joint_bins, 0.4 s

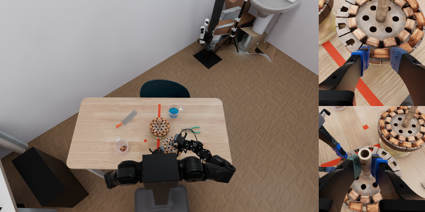R joints -1 63 -33 107 33 23 -1, 223 -87 172, 40 71 -58, 88 -48 1, 13. L joints -7 -33 69 98 -22 16 10, 179 -33 100, 54 -61 -58, -74 -67 1, 30. Camera -161 -8 1370, 48 -1 -88, -6 -100 -2

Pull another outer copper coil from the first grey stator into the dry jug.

128 128 128 128 127 129 129 0 127 130 128 124 128 126 125 0
